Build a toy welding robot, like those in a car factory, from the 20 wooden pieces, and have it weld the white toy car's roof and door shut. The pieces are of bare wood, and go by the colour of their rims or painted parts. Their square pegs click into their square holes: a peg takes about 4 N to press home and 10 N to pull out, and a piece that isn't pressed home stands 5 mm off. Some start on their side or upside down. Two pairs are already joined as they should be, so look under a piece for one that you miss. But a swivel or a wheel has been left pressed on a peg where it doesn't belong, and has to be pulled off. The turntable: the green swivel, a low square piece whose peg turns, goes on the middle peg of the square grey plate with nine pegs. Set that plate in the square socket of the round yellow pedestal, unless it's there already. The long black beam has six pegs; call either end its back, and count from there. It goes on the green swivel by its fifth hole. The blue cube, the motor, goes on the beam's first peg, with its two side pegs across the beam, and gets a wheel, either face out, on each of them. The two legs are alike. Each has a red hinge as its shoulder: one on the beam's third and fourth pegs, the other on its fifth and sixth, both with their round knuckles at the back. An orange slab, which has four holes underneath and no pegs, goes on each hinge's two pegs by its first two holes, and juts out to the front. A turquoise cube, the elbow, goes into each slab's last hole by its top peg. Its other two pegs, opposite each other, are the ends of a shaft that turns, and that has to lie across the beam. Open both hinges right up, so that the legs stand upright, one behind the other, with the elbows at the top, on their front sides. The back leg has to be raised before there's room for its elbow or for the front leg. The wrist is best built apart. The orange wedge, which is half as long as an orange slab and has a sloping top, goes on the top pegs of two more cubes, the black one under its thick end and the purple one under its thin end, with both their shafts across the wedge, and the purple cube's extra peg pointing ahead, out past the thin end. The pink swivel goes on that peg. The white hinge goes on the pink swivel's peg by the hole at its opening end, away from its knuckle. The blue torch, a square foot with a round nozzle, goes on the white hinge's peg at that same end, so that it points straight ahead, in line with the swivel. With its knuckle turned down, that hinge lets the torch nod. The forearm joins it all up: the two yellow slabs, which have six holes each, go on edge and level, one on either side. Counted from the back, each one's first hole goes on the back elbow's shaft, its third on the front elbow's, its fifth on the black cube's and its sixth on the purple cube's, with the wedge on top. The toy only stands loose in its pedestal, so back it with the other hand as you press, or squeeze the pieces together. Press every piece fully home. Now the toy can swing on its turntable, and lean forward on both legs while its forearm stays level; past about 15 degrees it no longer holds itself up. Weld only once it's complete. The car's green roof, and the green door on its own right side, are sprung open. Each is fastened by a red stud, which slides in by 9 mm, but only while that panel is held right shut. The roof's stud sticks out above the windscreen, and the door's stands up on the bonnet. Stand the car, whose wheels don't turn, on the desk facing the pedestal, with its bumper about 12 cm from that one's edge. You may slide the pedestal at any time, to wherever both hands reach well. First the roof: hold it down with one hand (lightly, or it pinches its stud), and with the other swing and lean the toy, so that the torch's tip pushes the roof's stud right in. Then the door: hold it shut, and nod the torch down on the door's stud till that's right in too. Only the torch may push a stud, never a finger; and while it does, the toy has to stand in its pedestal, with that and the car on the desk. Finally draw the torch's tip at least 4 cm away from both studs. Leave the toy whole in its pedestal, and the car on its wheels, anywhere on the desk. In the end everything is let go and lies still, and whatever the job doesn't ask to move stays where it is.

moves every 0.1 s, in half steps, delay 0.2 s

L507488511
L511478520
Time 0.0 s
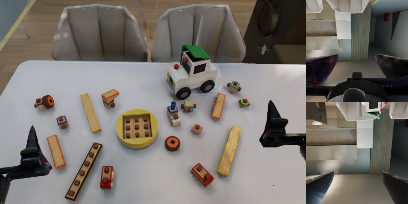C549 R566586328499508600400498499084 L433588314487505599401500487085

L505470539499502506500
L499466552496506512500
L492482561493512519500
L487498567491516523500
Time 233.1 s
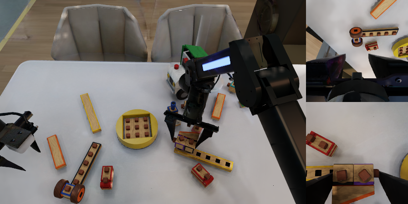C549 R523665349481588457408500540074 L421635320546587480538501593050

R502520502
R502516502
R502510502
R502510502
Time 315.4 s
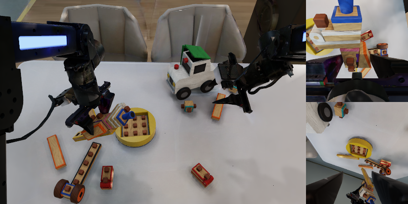C549 R541623367432572515508528404050 L460632345507598481458486410057

R545528510483530490500 L444520545520516517490
R551532513483532490505 L437522546518516519490
R556536518483536492505 L435524550520518519490
R552532515485532492500 L446520543518516517490
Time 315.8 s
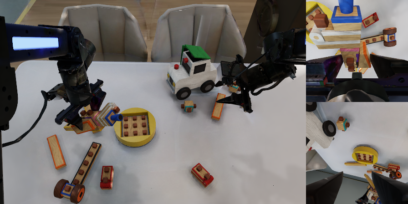C549 R546627371437575521494522403051 L452635351499600490452491413057

R550530515485532492500 L443520547520516519490
R552530517483536490500 L437526550521518521490
R547526512485530490500 L450520542518516519490
R552528517485532492500 L448520543518516519490
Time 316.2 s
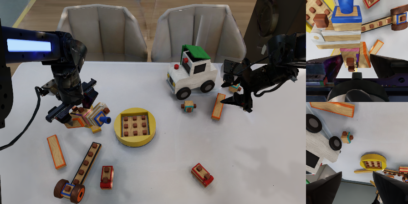C549 R552632375443578526476515404054 L443640357491600500444495417057

R560536522483538492500 L439524550521516521490
R553530513487530490500 L452520542518514517490
R547526510487528490500 L448520543518512519490
R548526515487532492500 L441524551520514519490
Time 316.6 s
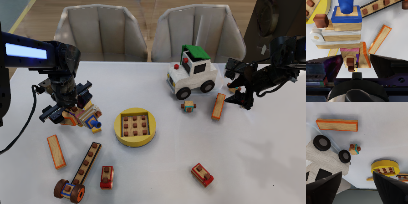C549 R558636379450581530461510408054 L436644362485598509437498422057

R549528513485532492500 L445526547520514519490
R553530513485534492500 L441526549521516521490
R558532518485536490500 L439530552523516523490
R555530513485532490500 L449526548522514519490
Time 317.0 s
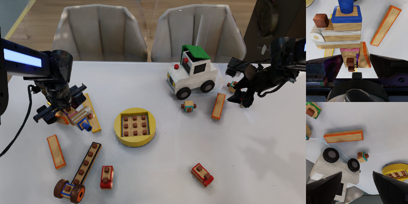C549 R563640383458584533446506416054 L426650369479596520431500428057

R556532516485534490500 L451528548521514521490
R562538518483540490500 L447534551525516524490
R554530507485530492500 L458522539520512519490
R552530507485532492500 L468520530513506512490
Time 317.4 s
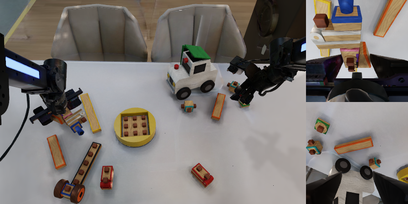C549 R569645388467588534431503427054 L419658375474591532424501435057

R555534513483538492500 L472526531511502510490
R566544517481544489500 L480532526509500507490
R569548515479546489500 L485526520509500507490
R567546513479548489500 L487510522509500507490
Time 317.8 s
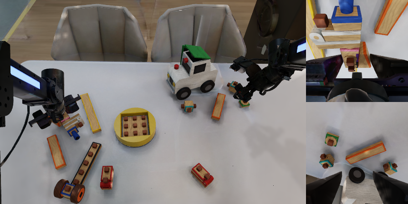C549 R575650392474590534420500439054 L415665378472589537421500438057

R561544510479548489500 L490506517507500505490
R547530498483532492500 L490502513505500505490
R541528495487520492500 L490502513505500505490
R540530499489516492500 L490502513505500505490
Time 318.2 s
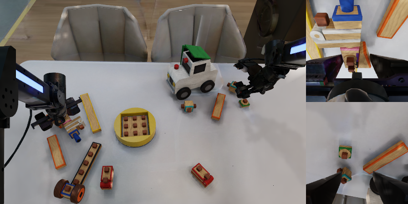C549 R583658397487594530407499464054 L414669379471588538421500439057

R542532500491514493500 L490502511505498505490
R539528495491514493500 L490502511505498505490
R535518493493510493500 L490502511505498505490
R530518490493506493500 L493500507
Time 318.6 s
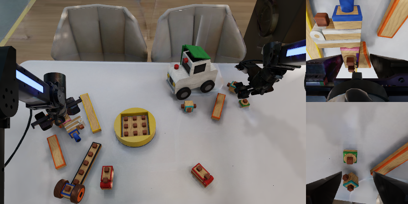C549 R586663400490595528404498471054 L414669380471588538421500439057

R528520490493506495500 L494500503
R528522490493506495500 L496502499
R526522489495504493500 L496500499
R525520491495504493500
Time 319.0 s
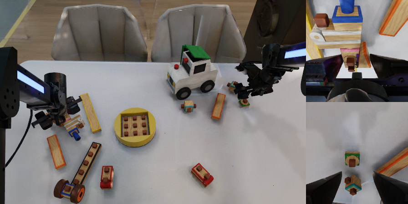C549 R587665401491596527404498473054 L414669381469586540421500438057

R525518491495504493500
R526512489495504493500
R526506489495504493500
R526506489495504493500
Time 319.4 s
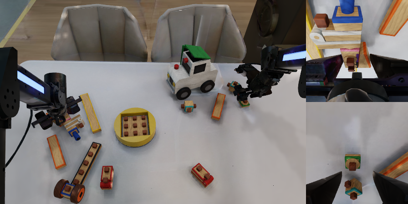C549 R587668401491596527404498473054 L413669381469586540421501438057

R524506487495504493500
R524508487495504495500
R520506489496502497500
R513504492
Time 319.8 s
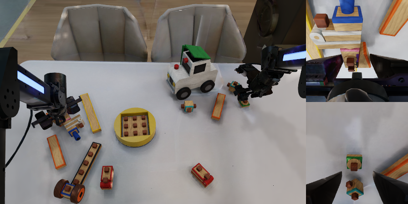C549 R588668401492596527404500474054 L413669381469586540421501438057

R504502497
hold
hold
hold
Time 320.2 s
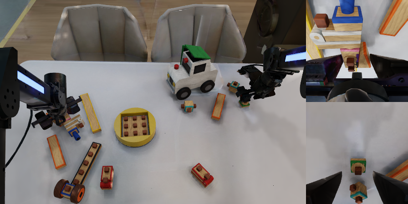C549 R590669400493596526403500475054 L413669381469586540421501438057

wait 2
R500498502498502498500 L498500500500500500523
L498500500500500500523
L498500498500500500519
L508498503
L509496505
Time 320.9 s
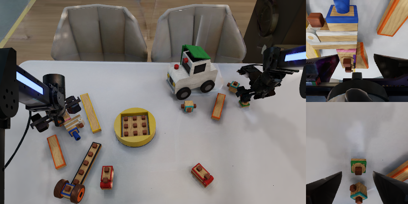C549 R590668400494597525403501475054 L412670380468586540422500437077

L507496505
L510482497
L513466490
L514444486
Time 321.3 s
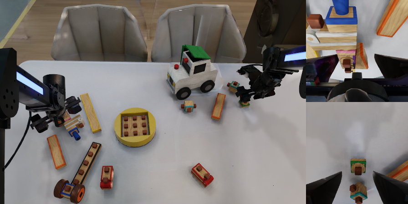C549 R590668400494597525403501475054 L412669380468586540422500438079

L512432485
L508436487
L504436484
L503436480
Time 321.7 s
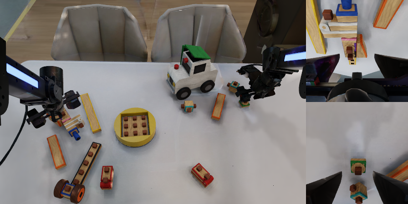C549 R590668400494597525403501475054 L414658378469586541421501439079

L502428482
L502454488
L502454484
L501444478
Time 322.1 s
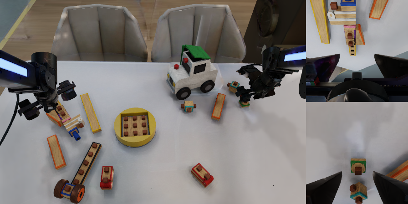C549 R590668400494597525403501475054 L415645376469586541421501439079

L501426480
L500452488
L498458482
L499446476
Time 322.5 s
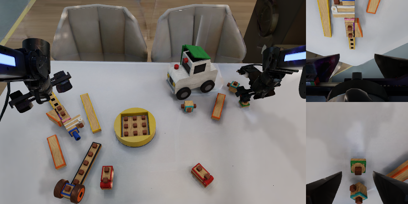C549 R590668400494597525403501475054 L415634374469585541421501439079

L497424475
L498452482
L496460473
L495452463
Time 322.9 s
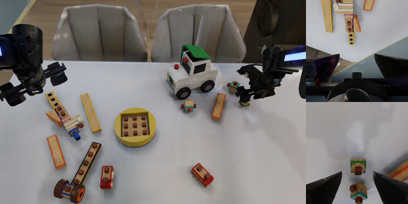C549 R590668400494597525403501475054 L415623371469586541421501438079

L493444463
L492474453
L492504440
L492530442
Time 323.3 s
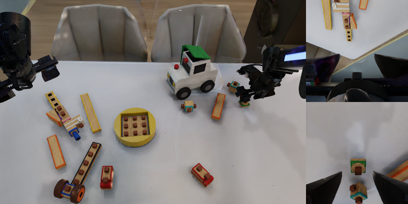C549 R590668400494597525403501475054 L414614364468586541422501438079

L492542453
L494550457
L495528477
L494520481
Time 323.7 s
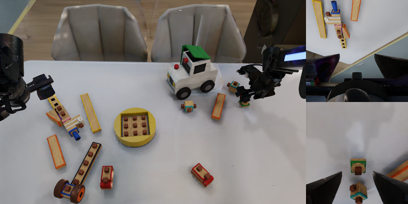C549 R590668400494597525403501475054 L413621352469587539422499438079

L495522477
L496526471
L497518479
L498512486502502500500
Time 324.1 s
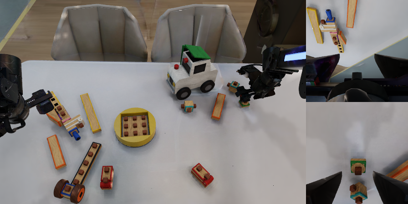C549 R590668400494597525403501475054 L412627346469587539422500438079

L497508490
L499502490
L499498490
L500496488
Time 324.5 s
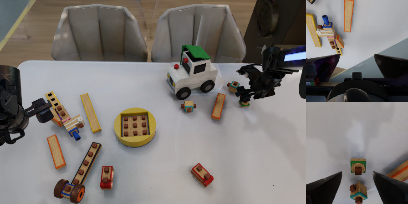C549 R590668400494597525403501475054 L411630343469587539421499438079

L498496486
L498496486
L499496492
L500496498
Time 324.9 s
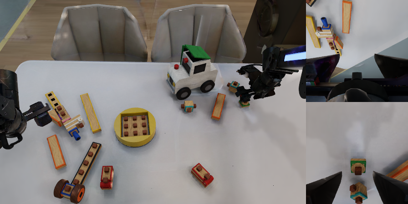C549 R590668400494597525403501475054 L411630340469587539421499438079

hold
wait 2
R499510504
R499520506502498502500
R498518502
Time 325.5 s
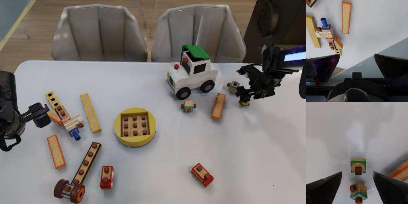C549 R590668400494597525403501475054 L411630339469586539421500439079

R497514504
R499510510
R497514508
R497516506
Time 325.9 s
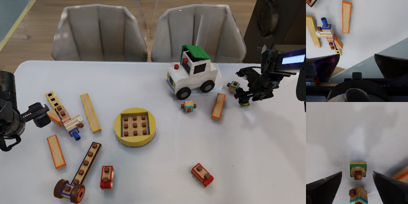C549 R590672401494597525403500475054 L411630339469586540421500439079

R497510506
R497508506
R495510505
R496508503500500500460
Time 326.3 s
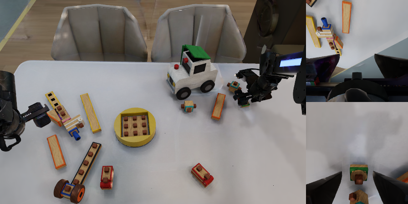C549 R590674401494597525403501475054 L411629339469586540421500439079

R496504501500500500460
R498500502502500500460
R502500500502500500470
R502500500500500500470
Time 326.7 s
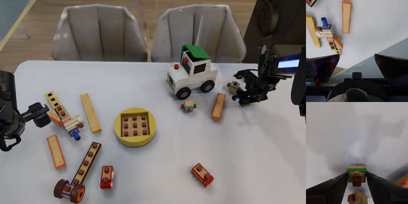C549 R589676402494597525403500475031 L411629339469586540421500439079

R502500500500500500470
hold
hold
hold
